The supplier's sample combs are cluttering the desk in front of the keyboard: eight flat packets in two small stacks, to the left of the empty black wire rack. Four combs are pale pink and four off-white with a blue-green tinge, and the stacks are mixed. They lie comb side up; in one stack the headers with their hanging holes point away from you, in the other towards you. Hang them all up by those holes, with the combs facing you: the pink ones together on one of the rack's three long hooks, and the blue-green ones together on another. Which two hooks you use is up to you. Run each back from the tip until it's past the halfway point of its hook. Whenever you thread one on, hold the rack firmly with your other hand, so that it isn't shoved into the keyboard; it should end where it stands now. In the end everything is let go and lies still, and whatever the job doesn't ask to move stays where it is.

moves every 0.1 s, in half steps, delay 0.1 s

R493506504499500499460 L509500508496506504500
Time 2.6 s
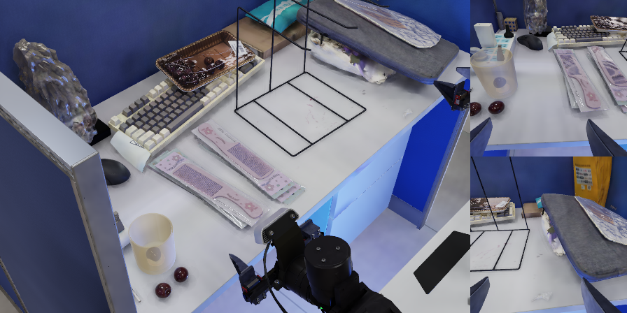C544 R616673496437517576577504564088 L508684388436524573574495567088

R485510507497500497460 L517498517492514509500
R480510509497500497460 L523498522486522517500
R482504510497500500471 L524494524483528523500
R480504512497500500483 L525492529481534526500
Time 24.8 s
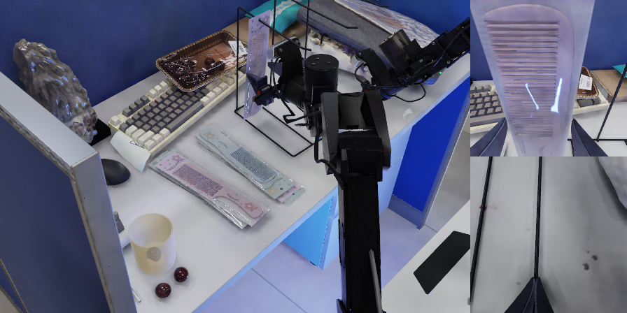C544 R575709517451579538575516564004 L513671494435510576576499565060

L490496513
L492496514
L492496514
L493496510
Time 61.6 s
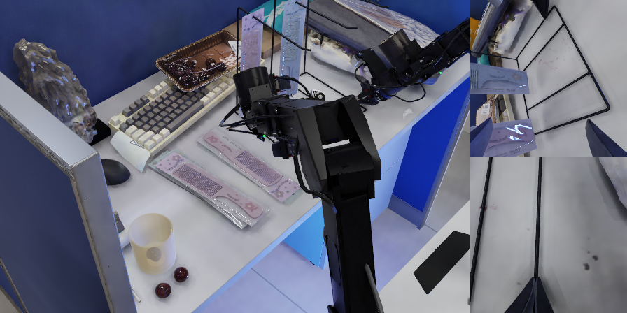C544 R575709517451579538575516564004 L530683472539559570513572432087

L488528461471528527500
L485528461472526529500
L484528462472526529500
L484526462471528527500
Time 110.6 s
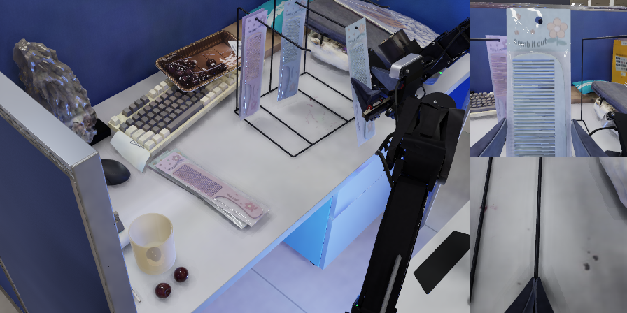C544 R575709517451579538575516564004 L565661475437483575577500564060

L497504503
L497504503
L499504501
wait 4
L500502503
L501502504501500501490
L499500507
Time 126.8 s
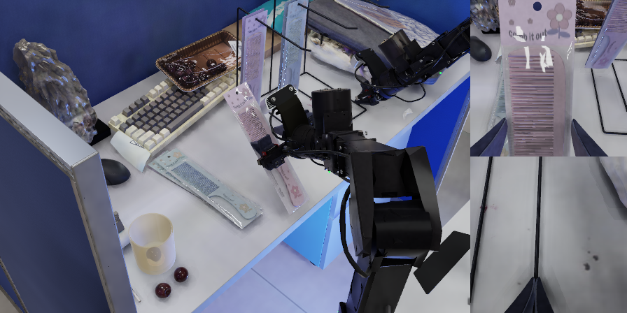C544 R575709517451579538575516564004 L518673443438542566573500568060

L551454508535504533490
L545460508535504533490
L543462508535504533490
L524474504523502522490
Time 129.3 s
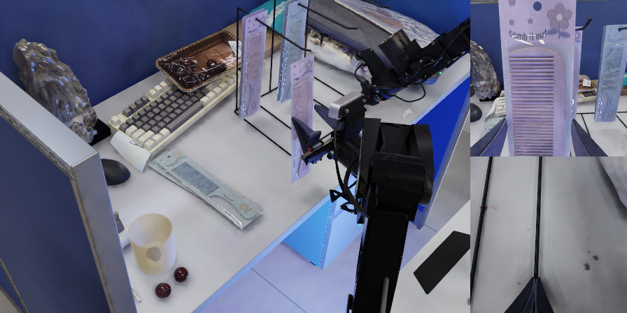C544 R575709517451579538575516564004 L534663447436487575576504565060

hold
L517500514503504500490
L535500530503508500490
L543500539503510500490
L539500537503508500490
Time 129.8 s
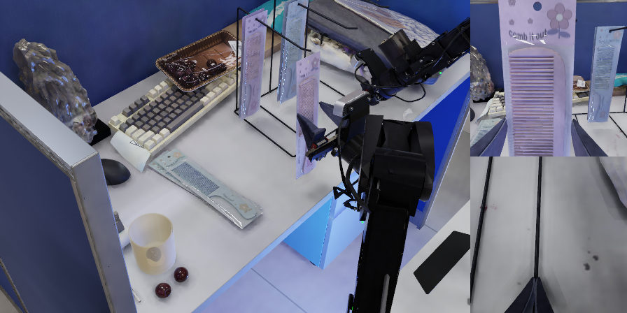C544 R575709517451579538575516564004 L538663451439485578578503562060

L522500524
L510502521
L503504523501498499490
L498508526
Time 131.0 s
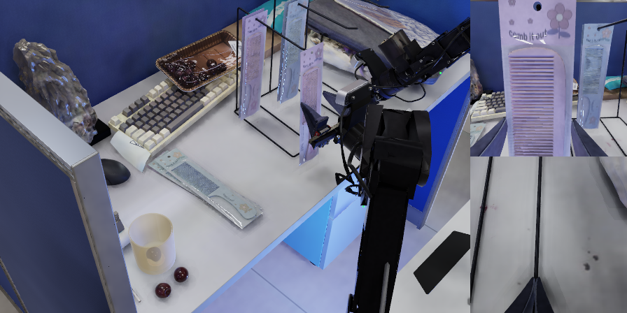C544 R575709517451579538575516564004 L539665461437484576577502564060

L493500513
L496500507
L496500501
hold
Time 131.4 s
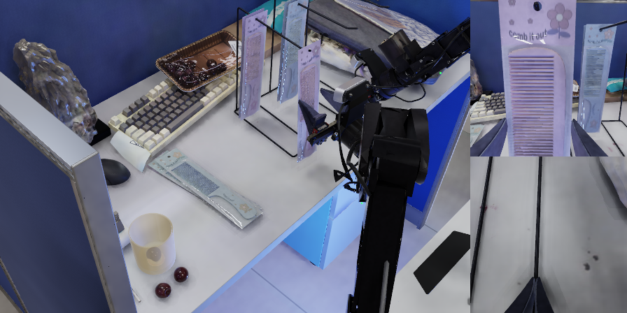C544 R575709517451579538575516564004 L538665462437484576577501564060

hold
hold
hold
hold
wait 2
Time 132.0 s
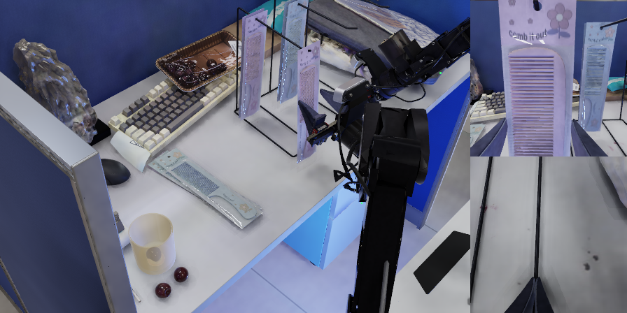C544 R575709517451579538575516564004 L538665462436484576576502565060

hold
L488506516504500501490
L475512532506500503490
L471510542506500506490
L470500543507502507490
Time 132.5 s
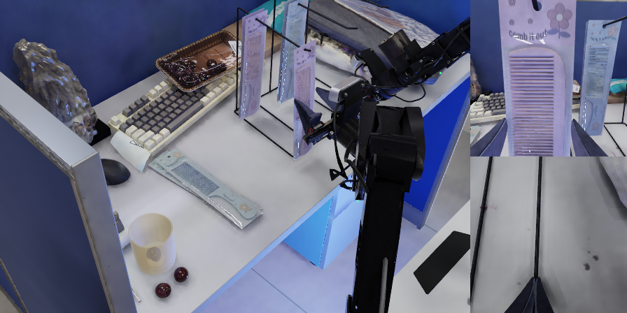C544 R575709517451579538575516564004 L534667467436482574575501566060

L463496550510502510490
L457494556512502511490
L474496536506502508490
L475494534504502507490
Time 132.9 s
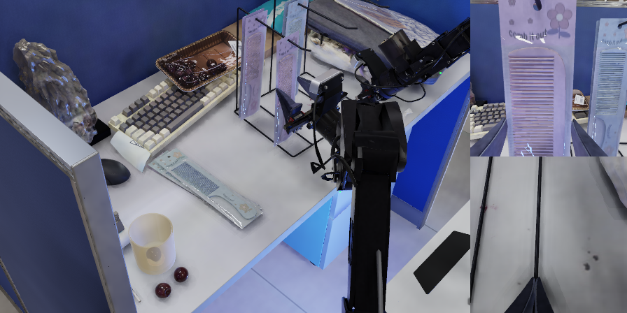C544 R575709517451579538575516564004 L526667476437475573575500566060

L471494542504500504490
L478500534
L479500530
L479498530
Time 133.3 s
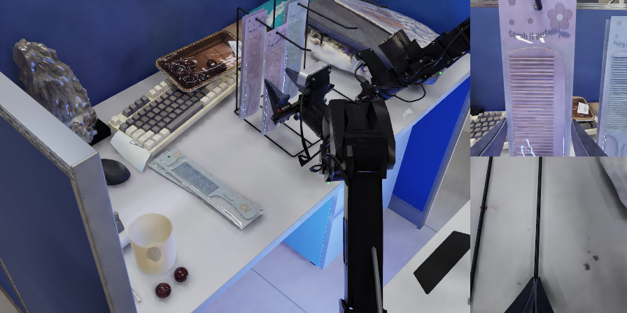C544 R575709517451579538575516564004 L521666482436472572575500566060

L479498533
L488500521
L492500517
L492500517
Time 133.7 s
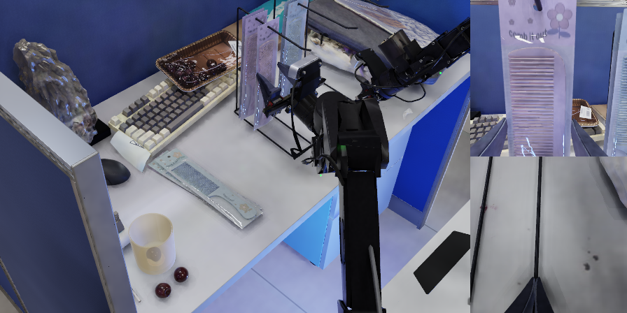C544 R575709517451579538575516564004 L518666486436472572575501566060

L490500519
L492500517
L493500516
L495500514
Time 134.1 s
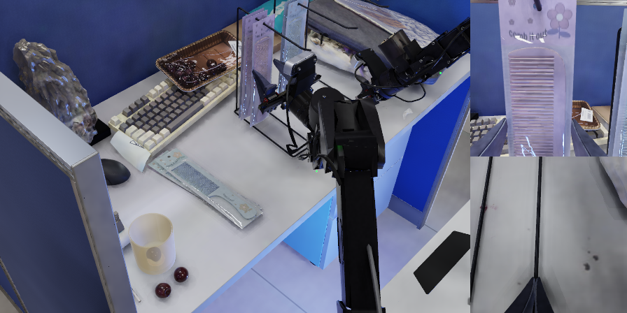C544 R575709517451579538575516564004 L516665489436473572575501566060

L495498514
L497500511
L500500508
L501500504
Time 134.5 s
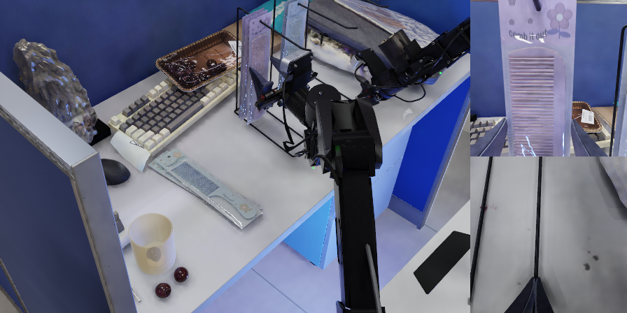C544 R575709517451579538575516564004 L514665491436473572575501566060

L503500503
hold
hold
hold
hold
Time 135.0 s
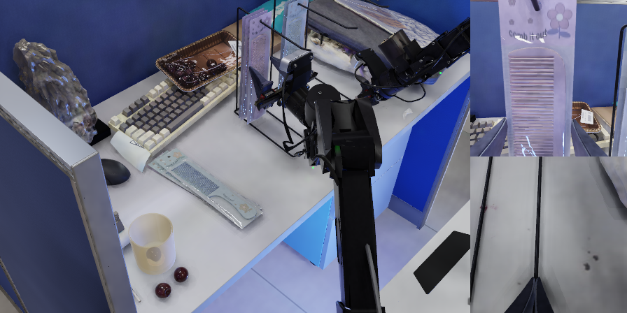C544 R575709517451579538575516564004 L515665491437473573575501566060

hold
hold
L501500499500500500528
L503500497500500500528
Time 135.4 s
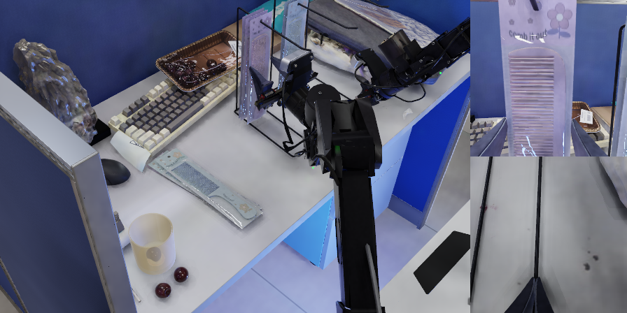C544 R575709517451579538575516564004 L515665491437473573575501566066

L511500488500500500521
L518502478
L518510467496500493500
L512514459491498486500
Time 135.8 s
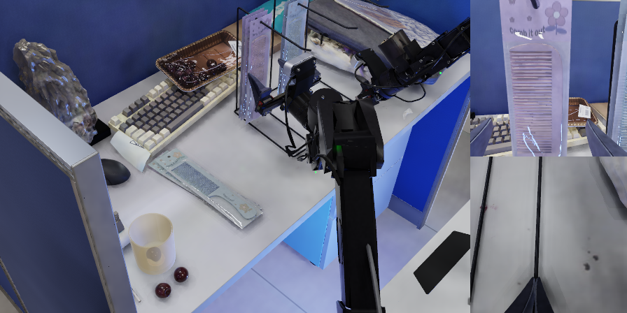C544 R575709517451579538575516564004 L517668488438475574576502565087

L501526453483494478500
L496538452473494471500
L488542449470494468500
L482546449468494467500
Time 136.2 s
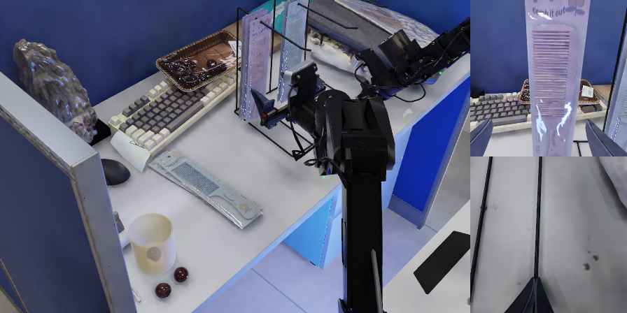C544 R575709517451579538575516564004 L517672479434495575575499566087

L474548447468494467500
L468548444467492465500
L464546446467494465500
L462546444465494467500
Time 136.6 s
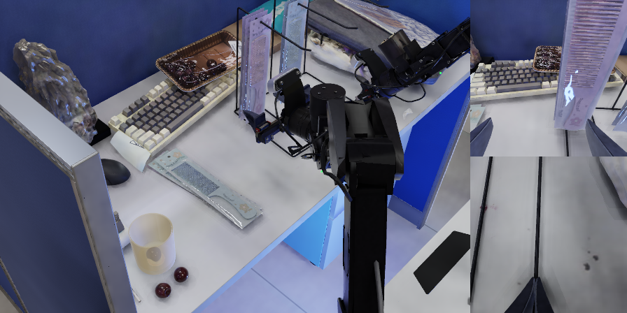C544 R575709517451579538575516564004 L512679471433523571572496569087

L459546444465494467500
L457542444465494467500
L455534449467496468500
L454532450467496468500
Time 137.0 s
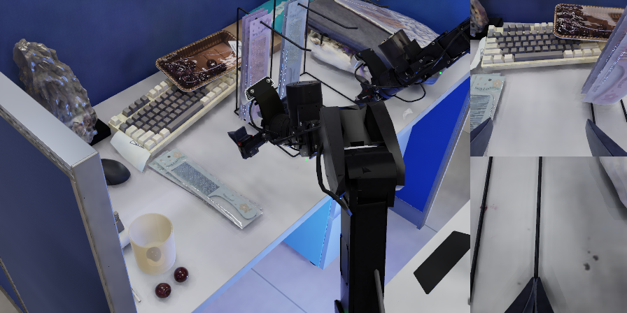C544 R575709517451579538575516564004 L503685461439549562569496572087

L454530453467496468500
L455528451465496467500
L457526456465496467500
L458532454463496467500
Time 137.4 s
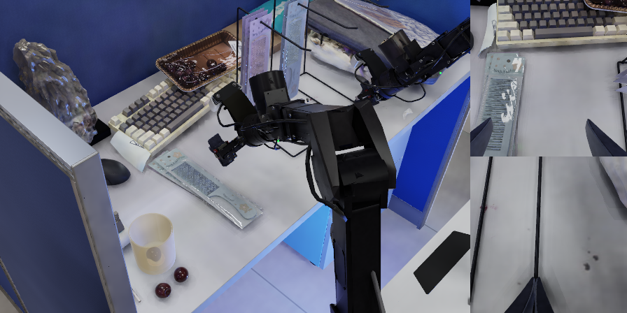C544 R575709517451579538575516564004 L494688455450571549566495575087

L464532457463496467500
L471526461465496470500
L484518471476498479500
L488516472477498481500
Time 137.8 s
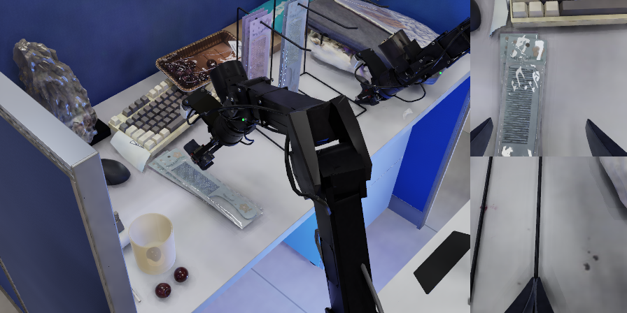C544 R575709517451579538575516564004 L487691450463586534564497577087

L488514478477498481500
L487512476477498481500
L492512476480500486500
L493510479484500490500
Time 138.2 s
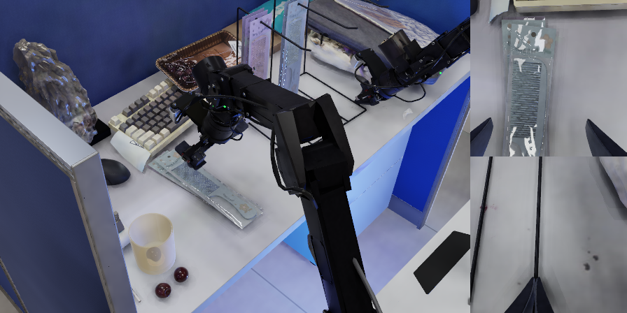C544 R575709517451579538575516564004 L484693449473593525562497578087

L490508482486500492500
L491506483487500490500
L490508479487500490500
L495506482489500495500
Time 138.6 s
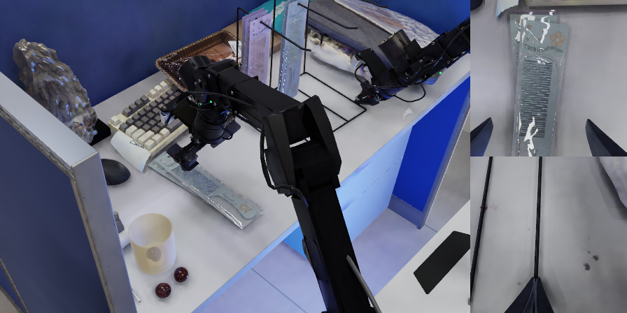C544 R575709517451579538575516564004 L482693447478595520561498579087

L500506486491502497500
L504504490493502499500
L503502491
L503502491
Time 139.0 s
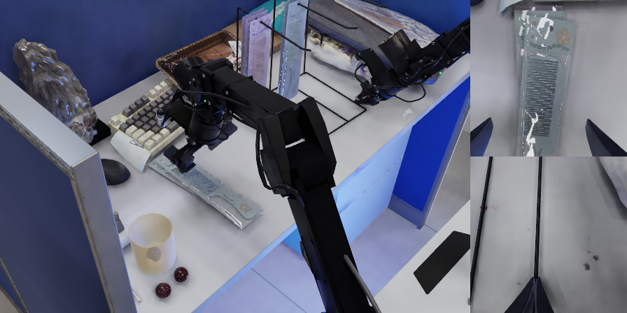C544 R575709517451579538575516564004 L481694446479596518561498579087

L503502491
L500502494
L499502496
hold
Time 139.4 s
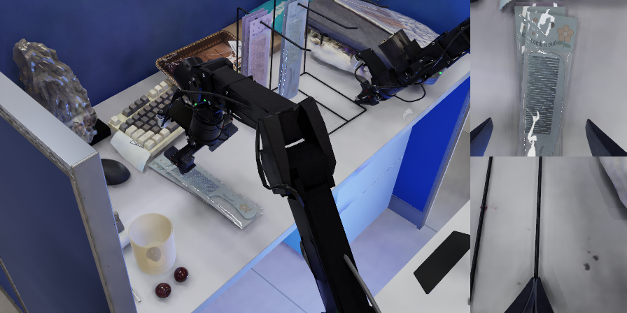C544 R575709517451579538575516564004 L482694446479596517562499579087

hold
hold
hold
L503518503501508501489
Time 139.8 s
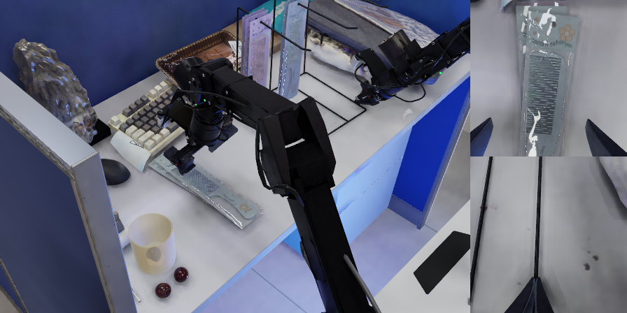C544 R575709517451579538575516564004 L481694445479596516562500579087

L504534504501514504489
L504538507503516506493
L500520511506514506500
L497512511506508503500
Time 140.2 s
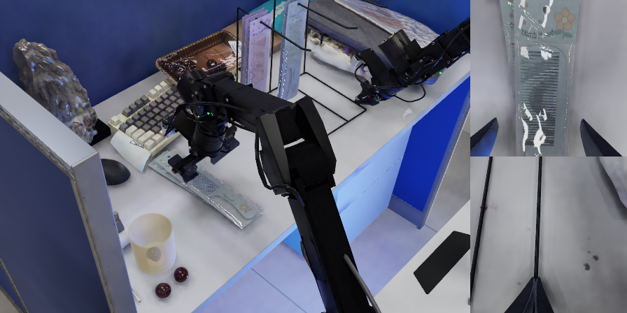C544 R575709517451579538575516564004 L482702445479596517568502573077

L497508509504504501500
L499510504
L500514503
L500512503
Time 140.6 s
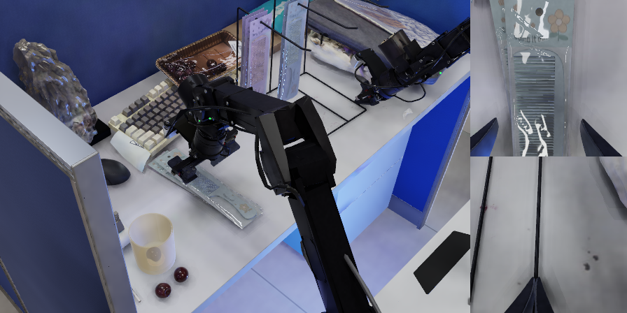C544 R575709517451579538575516564004 L482704446479596518569502572077

L499512504
L500514503
L499514501
L499508501
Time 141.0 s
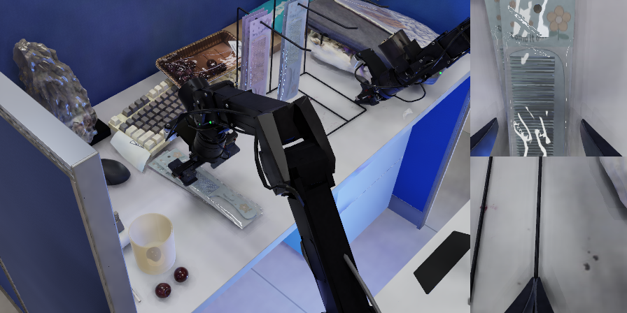C544 R575709517451579538575516564004 L482706446478596518569502572077

L499504501
hold
hold
L501504501
L501506501
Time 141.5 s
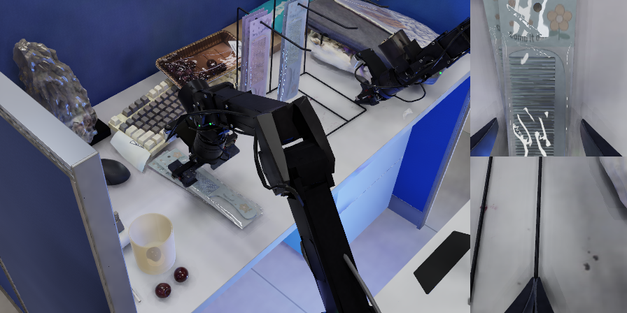C544 R575709517451579538575516564004 L482706446478596519569502572077

hold
hold
hold
hold
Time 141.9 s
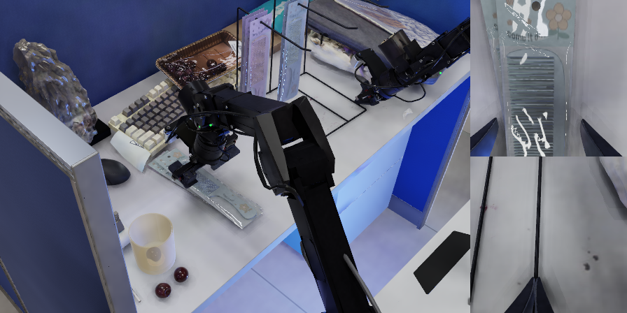C544 R575709517451579538575516564004 L482706446479596519569501572077

L500500500501500499470
L500500500501500499470
L500500500500500500481
L499498501501500501487
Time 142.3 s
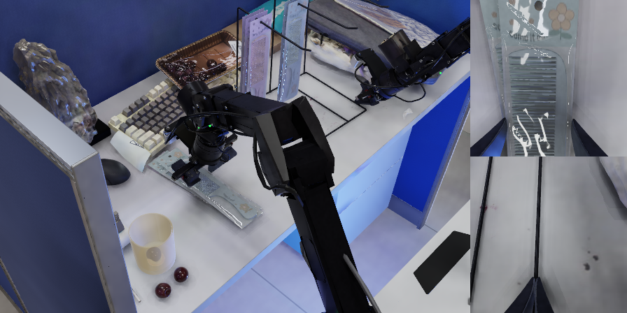C544 R575709517451579538575516564004 L482707446479596519569500572060

L499498501501500501487
L499498501501500501487
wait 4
L501482499
L503468497
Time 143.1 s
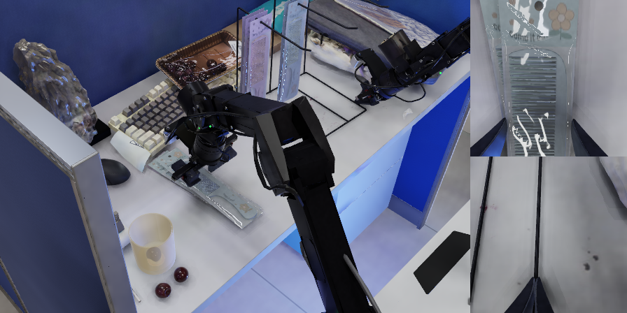C544 R575709517451579538575516564004 L482707446479596520569500572060

L517454497504500507490
L530448498510502513490
L547448501522504521490
L554452505529504525490
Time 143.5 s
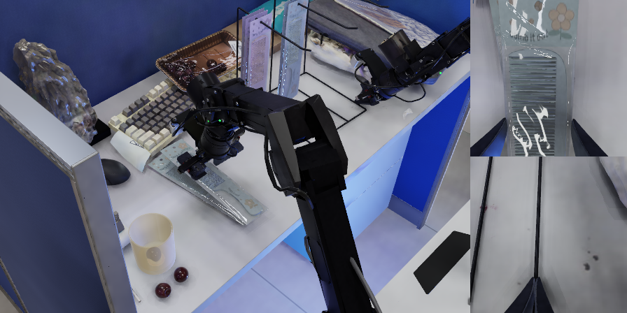C544 R575709517451579538575516564004 L488699445473593526571501570060

L557452510532502528490
L558450514532502528490
L543462511523500522490
L543464511522500521490
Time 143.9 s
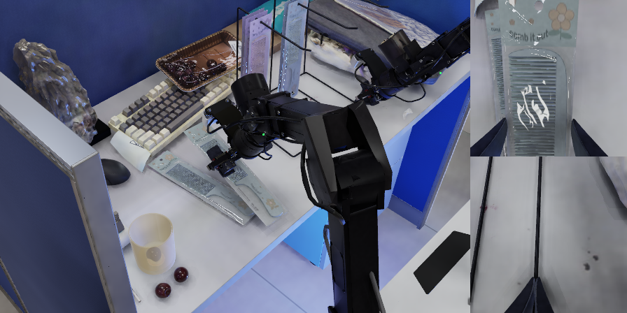C544 R575709517451579538575516564004 L500691446460582542574501567060

L551466508523500522490
L551466508523500519490
L553462512524502518490
L557462510524500521490
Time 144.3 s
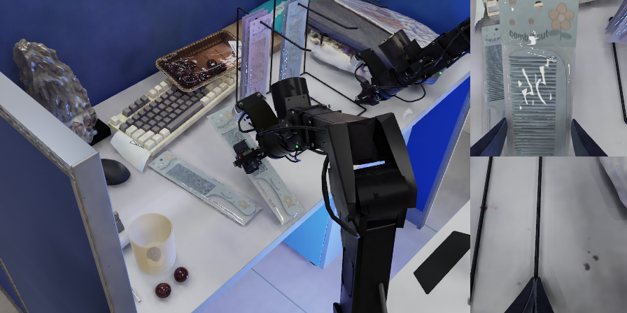C544 R575709517451579538575516564004 L510687446452570552575502566060

L557464510522500521490
L558464512524500521490
L558462509526500522490
L555464509524500521490
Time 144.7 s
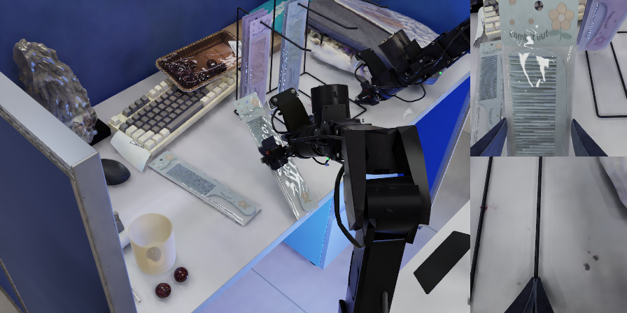C544 R575709517451579538575516564004 L522682448445556562577504564060

L557462510524500521490
L560460510526500522490
L554464510523500519490
L551462513524500521490
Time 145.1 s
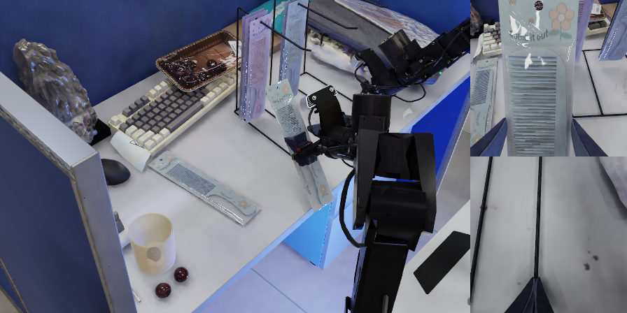C544 R575709517451579538575516564004 L535676449441539571578505562060

L557464513526502525490
L545472510520502519490
L543468513523502522490
L547464517527502526490
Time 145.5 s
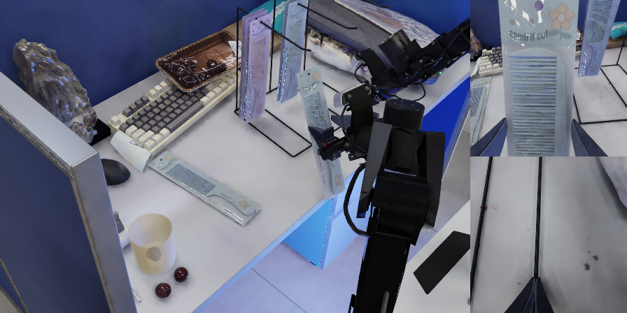C544 R575709517451579538575516564004 L544671451439521576578507562060

L553460520530504529490
L547454523533504529490
L536454523529502525490
L533456523523502522490
